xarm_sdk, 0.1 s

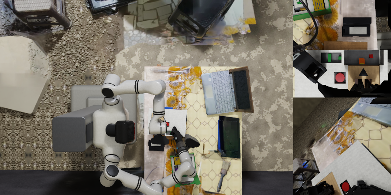R 352 -19 108, -18 57 -80, 74 -46 -49, 0. L 251 23 97, 0 0 -100, -100 5 0, 10. Camera 201 215 1998, -1 -3 -100, 100 0 -1
right.set_servo_cartesian([352.4, -19.1, 108.2, -148.5, -20.0, 46.1])
right.set_gripper_position(0)
left.set_servo_cartesian([251.0, 22.6, 97.2, 179.7, 0.1, -93.0])
left.set_gripper_position(135)

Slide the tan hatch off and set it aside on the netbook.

right.set_servo_cartesian([353.7, -20.9, 103.3, -148.3, -20.0, 45.6])
left.set_servo_cartesian([251.1, 21.9, 96.3, 179.8, 0.1, -93.0])
left.set_gripper_position(0)
